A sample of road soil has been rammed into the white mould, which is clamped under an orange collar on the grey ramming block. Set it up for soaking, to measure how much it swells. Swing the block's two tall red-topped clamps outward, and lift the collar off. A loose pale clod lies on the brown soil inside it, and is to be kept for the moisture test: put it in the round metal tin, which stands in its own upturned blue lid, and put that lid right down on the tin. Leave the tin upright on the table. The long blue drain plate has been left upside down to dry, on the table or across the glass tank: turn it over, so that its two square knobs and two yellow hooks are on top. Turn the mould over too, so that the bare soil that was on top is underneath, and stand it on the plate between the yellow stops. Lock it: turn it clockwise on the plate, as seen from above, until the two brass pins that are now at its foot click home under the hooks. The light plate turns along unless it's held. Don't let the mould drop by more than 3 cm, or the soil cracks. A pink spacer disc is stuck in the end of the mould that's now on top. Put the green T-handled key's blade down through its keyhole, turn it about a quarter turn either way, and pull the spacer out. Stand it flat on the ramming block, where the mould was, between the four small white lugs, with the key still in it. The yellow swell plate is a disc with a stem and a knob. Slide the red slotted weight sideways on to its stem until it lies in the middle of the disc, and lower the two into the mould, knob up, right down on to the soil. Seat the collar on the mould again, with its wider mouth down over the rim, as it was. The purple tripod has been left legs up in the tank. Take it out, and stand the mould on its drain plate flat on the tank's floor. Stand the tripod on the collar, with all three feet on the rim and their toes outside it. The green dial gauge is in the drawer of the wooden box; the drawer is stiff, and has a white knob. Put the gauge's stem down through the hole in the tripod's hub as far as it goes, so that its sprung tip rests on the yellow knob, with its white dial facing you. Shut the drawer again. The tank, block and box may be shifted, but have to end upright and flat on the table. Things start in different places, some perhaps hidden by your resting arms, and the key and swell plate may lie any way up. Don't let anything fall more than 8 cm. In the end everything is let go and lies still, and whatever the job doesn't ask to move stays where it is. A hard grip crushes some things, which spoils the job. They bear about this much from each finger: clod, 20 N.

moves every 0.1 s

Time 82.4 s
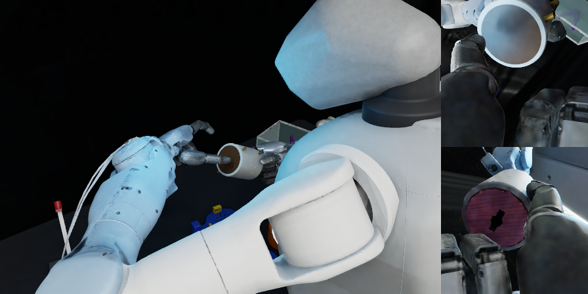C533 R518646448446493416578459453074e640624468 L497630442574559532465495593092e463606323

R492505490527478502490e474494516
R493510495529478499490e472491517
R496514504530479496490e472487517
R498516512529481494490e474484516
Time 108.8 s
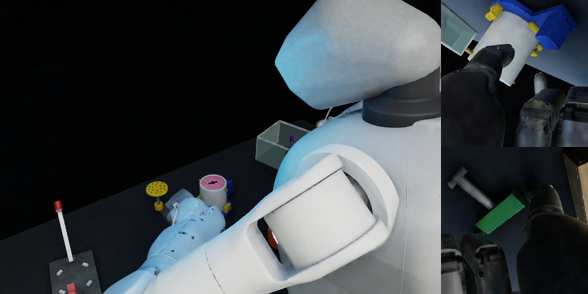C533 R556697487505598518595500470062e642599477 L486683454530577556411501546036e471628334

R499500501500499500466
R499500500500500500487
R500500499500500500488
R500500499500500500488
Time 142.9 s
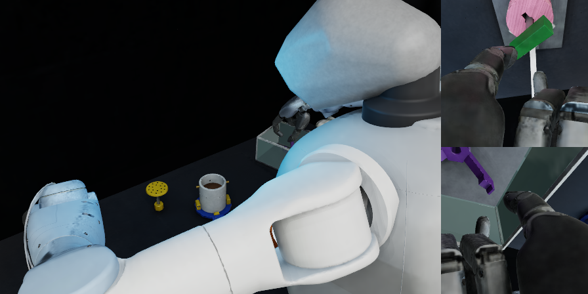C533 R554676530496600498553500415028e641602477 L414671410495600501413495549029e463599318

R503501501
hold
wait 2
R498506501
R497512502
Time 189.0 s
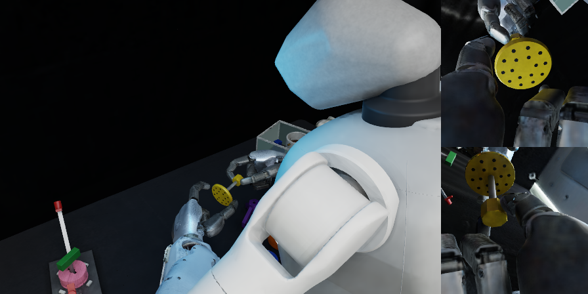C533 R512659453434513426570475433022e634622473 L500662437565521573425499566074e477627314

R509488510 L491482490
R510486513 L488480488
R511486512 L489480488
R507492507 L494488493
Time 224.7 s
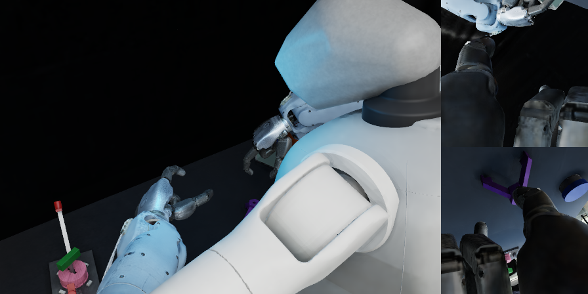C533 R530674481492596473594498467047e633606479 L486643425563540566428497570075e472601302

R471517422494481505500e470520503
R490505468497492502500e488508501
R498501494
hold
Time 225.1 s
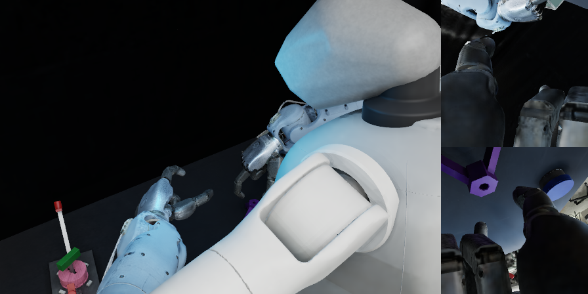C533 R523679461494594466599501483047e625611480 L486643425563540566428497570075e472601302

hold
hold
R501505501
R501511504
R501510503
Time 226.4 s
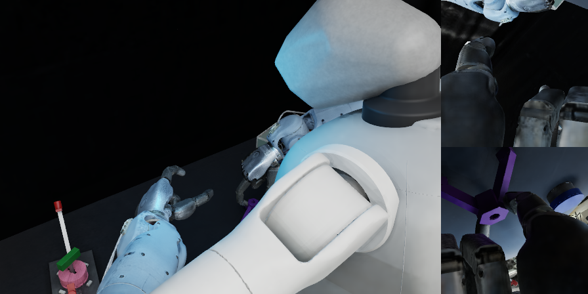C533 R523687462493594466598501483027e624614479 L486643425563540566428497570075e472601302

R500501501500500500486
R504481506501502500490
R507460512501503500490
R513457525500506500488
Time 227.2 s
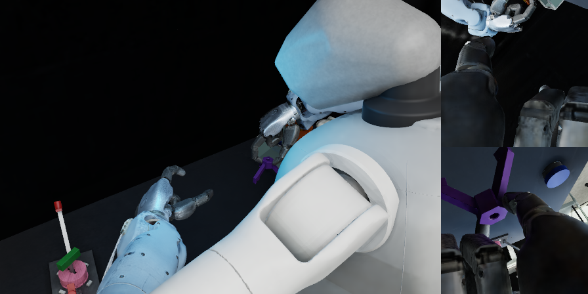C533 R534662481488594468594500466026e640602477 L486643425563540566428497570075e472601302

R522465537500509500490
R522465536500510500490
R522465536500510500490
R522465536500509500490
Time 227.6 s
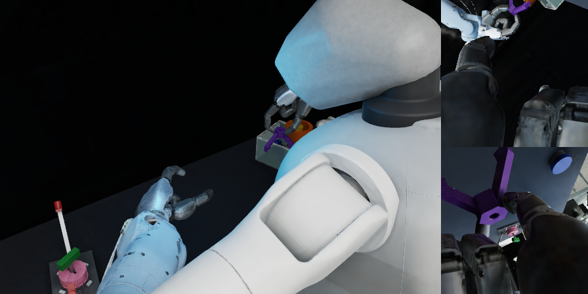C533 R544647497484594469589500454026e647597474 L486643425563540566428497570075e472601302

R522465536500509500490
R513480521500505500490
R503494505
hold
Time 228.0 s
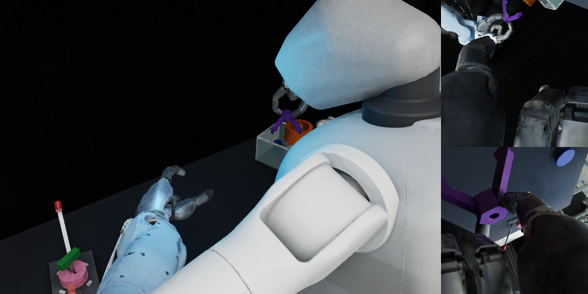C533 R548640504482594470586500448026e649595473 L486643425563540566428497570075e472601302

hold
R507504516500507500490e502501498
R525514552498522499490e506504496
R545522576496533497490e508505494
R543519559497527496490e507503495
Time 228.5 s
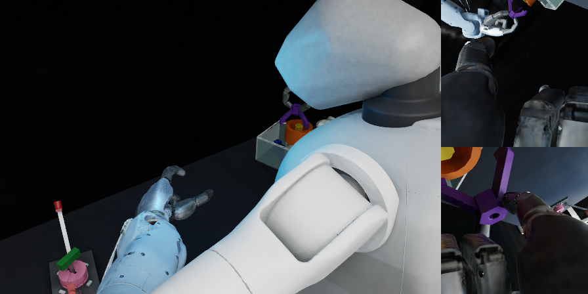C533 R560646526476594474564496424026e652596471 L486643425563540566428497570075e472601302

R520508524499511498490e503501498
R504501504
hold
hold
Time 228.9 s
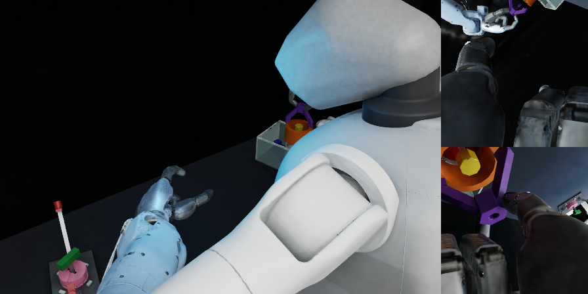C533 R563647529475594475560495420026e652596471 L486643425563540566428497570075e472601302

hold
R500501500
R499503500
R499504501500501500490
R500504501
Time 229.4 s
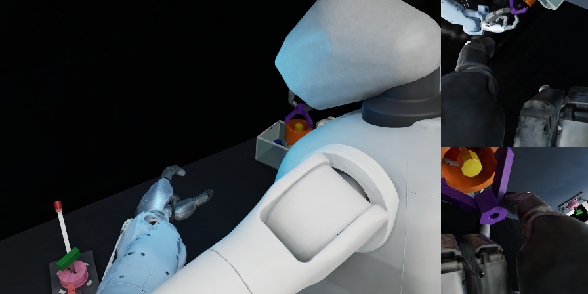C533 R563648529475594475560495420026e652597471 L486643425563540566428497570075e472601302

R500504500
R499504500500501499490
R499504500
R499504499
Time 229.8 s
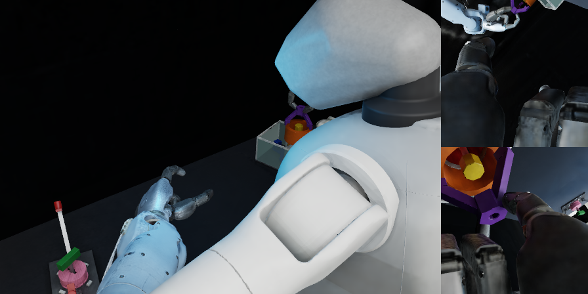C533 R563650529476594476559494419026e652597471 L486643425563540566428497570075e472601302

R500504500
R500504500
R499504500
R499504500
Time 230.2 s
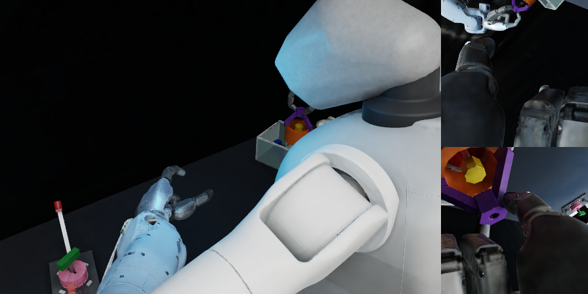C533 R563651529476594476559494419026e652597471 L486643425563540566428497570075e472601302

R500504500
R500504500
R500504499
R500504499
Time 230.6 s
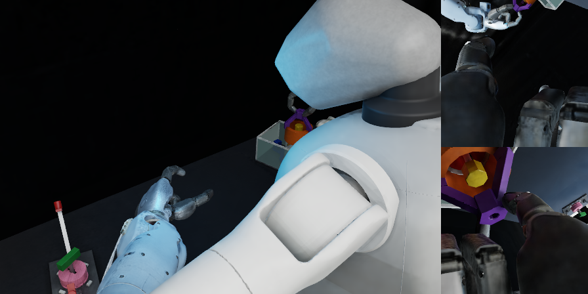C533 R563653529476594476559494419026e652597471 L486643425563540566428497570075e472601302

R500504500
R500504500
R500504500
R500500500
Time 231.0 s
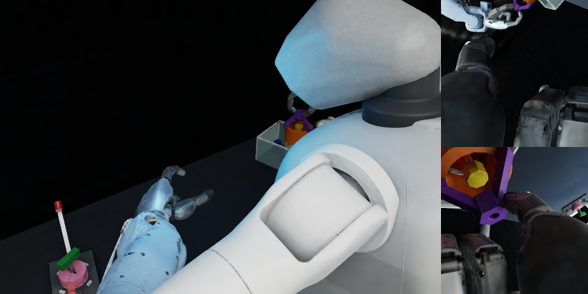C533 R563653529475594476559495419026e652598471 L486643425563540566428497570075e472601302

hold
hold
hold
hold
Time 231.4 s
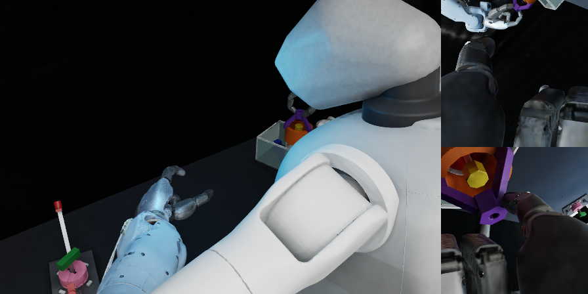C533 R563653529475594476559495419026e652598471 L486643425563540566428497570075e472601302

R500501500500500500524
R500501500500500500524
R500501500500500500515
hold
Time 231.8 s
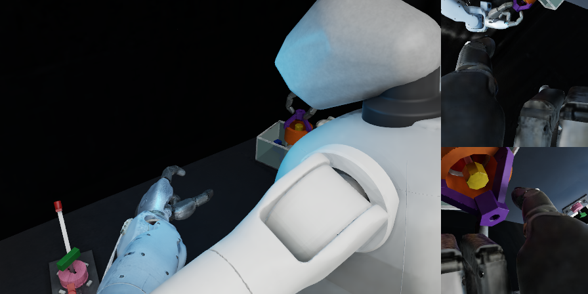C533 R563653529476594476559494419043e652597471 L486643425563540566428497570075e472601302

hold
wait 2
R500480500
R500460500
R504459486501496501540
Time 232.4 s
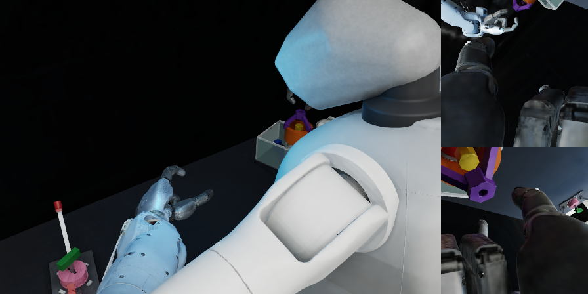C533 R563643528476594476560495420053e653596470 L486643425563540566428497570075e472601302

R507468471501491502540
R509471467501490502531
R509470467502491501513
R506483481501495500506
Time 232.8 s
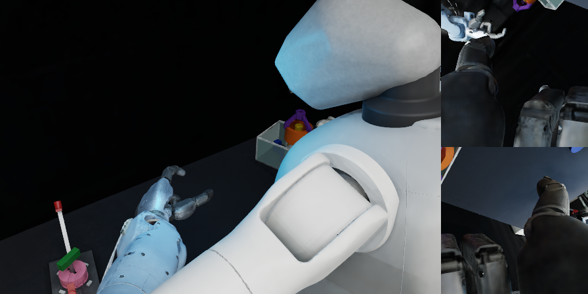C533 R566631515477594474570498428092e660592465 L486643425563540566428497570075e472601302

R503496496
hold
hold
hold
R500502499e500500500
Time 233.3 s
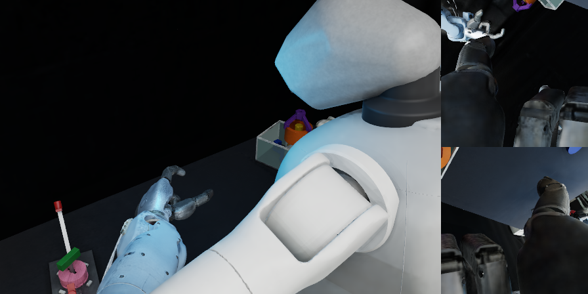C533 R566631515477594474570498429092e661591464 L486643425563540566428497570075e472601302

R501508498501500499500e501500499
R503517497502499498500e502500498
R505525496502499497500e503500497
R507531493502499496500e504500496
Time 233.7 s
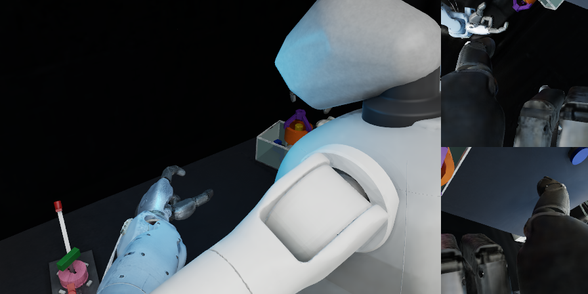C533 R567638513480595476571497430092e661591464 L486643425563540566428497570075e472601302

R509536490503499496500e505500495
R510540487503498497500e506501494
R511542483503498497500e506502493
R511542478502497497500e507503493
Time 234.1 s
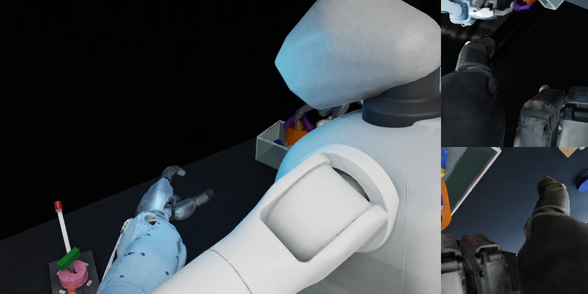C533 R572657506487597480573496432093e664591461 L486643425563540566428497570075e472601302

R511542474502497498500e507504492
R511541470501497500500e507504491
R510538466500497501500e507504491
R508534463499497502500e507504491
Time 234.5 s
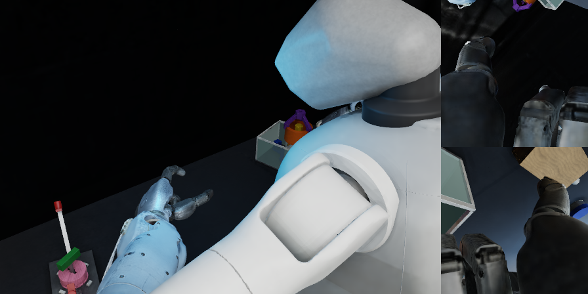C533 R577674493488597480576496436093e667593457 L486643425563540566428497570075e472601302

R507530460498497503500e506504492
R505526460498497503500e506504492
R503521461498497504500e505505492
R501516464497498505500e505504493
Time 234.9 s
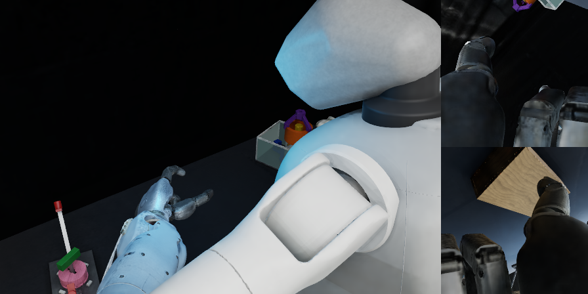C533 R579684477484596477579498439093e669594454 L486643425563540566428497570075e472601302

R500512468497499504500e504503494
R500508473498499503500e503503495
R499505480498499503500e503502496
R499502489e501501498
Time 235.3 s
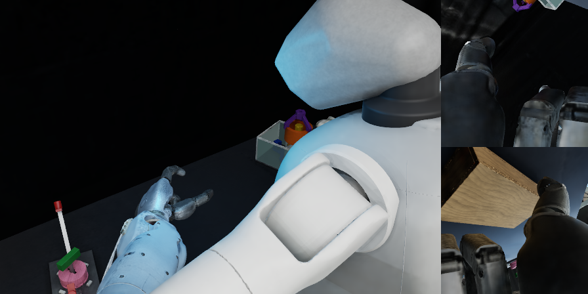C533 R579688465480594472580500441093e670596452 L486643425563540566428497570075e472601302

R499500497e501500499
hold
hold
hold
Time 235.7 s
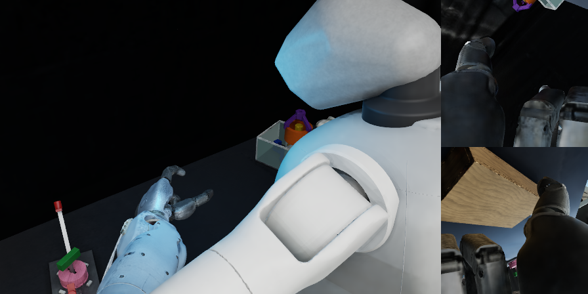C533 R579688465480594472580500441093e670596452 L486643425563540566428497570075e472601302

hold
R499504503500499500500
R498508505500498500500
R496508505500497500500
R497504503
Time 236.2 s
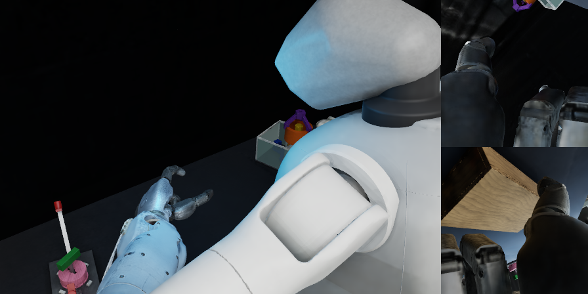C533 R578691467481594472582500443093e667595457 L486643425563540566428497570075e472601302

R499504501
R500507500
R500508499
R499507499
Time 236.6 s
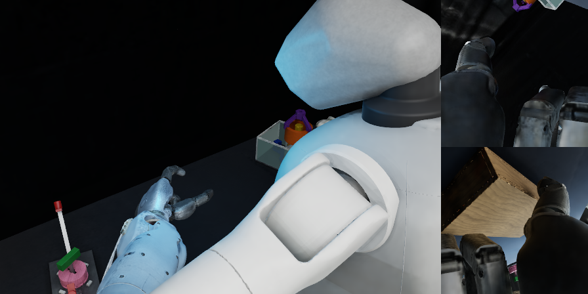C533 R578694467481594472582500443093e664595460 L486643425563540566428497570075e472601302

R499506500
R500505500
R500502500500500501464
R500500500500500501464
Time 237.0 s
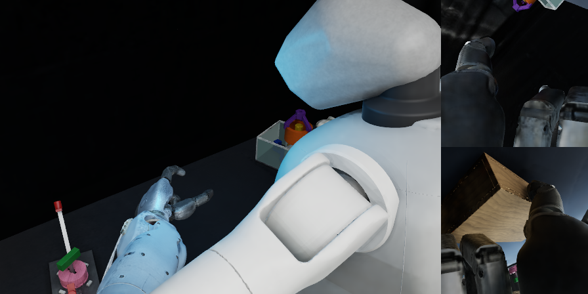C533 R578695467480594472582500443074e663595462 L486643425563540566428497570075e472601302

R500500500500500500488
R500500500500500500489
R500500500500500500489
R500490500
R500480500
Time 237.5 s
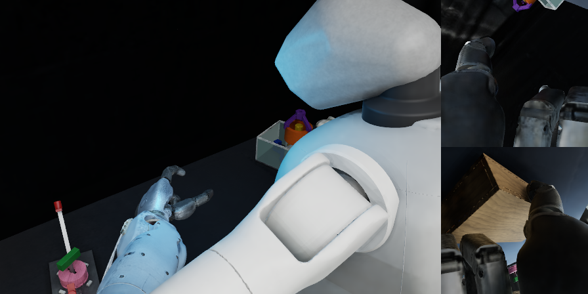C533 R578693467480594472582500443074e665595460 L486643425563540566428497570075e472601302

R499486500
R499496500
hold
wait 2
R498500501500501500490e499500501
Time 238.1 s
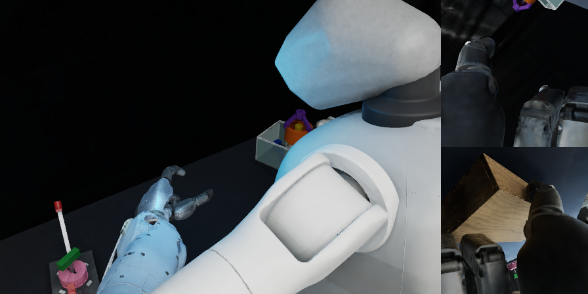C533 R578690467480594472582500443074e667595457 L486643425563540566428497570075e472601302

R492499503501504501490e497499504
R486499505501508502490e493498509
R482499507501512503490e490498512
R480499508501515502490e488498514
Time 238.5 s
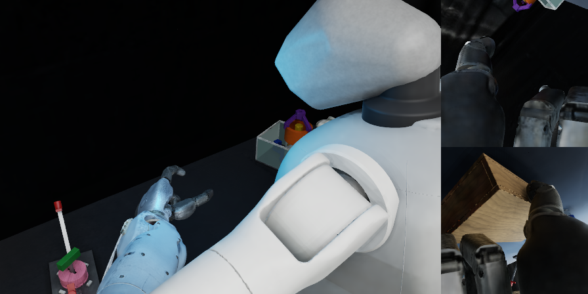C533 R573690469474594476574503433074e665595460 L486643425563540566428497570075e472601302

R481500508500516502490e486499515
R484502507499517501490e485499516
R489503507499518499490e484498515
R492503506499517499490e485498514
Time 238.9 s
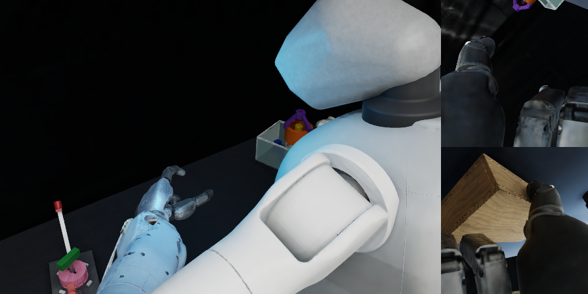C533 R566691473468593483554503416074e658594466 L486643425563540566428497570075e472601302

R496504504498514498490e487499511
R499505502498510498490e490500508
R499503501499506499490e494500505
Re497500502
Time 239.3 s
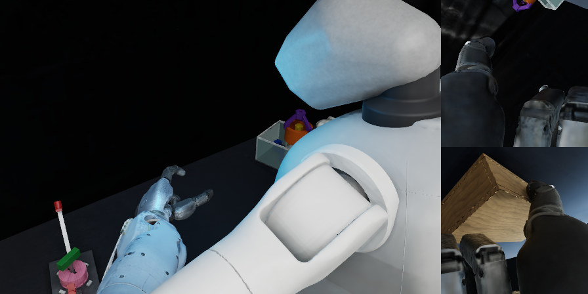C533 R565692474468594487540500408074e654594470 L486643425563540566428497570075e472601302

hold
hold
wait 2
L502504502499500500500e499504502
L507515509497501499500e498515508
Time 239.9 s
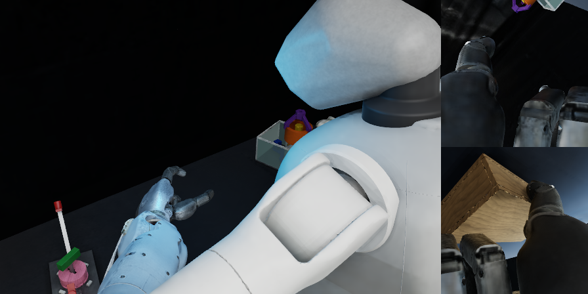C533 R565692474468594487540500408074e654594470 L486644425563540566428497570075e472601302

L515529519494503499500e497528518
L527539528491505500500e496537529
L540545536489508502500e496541541
L552548541488511505500e496540553
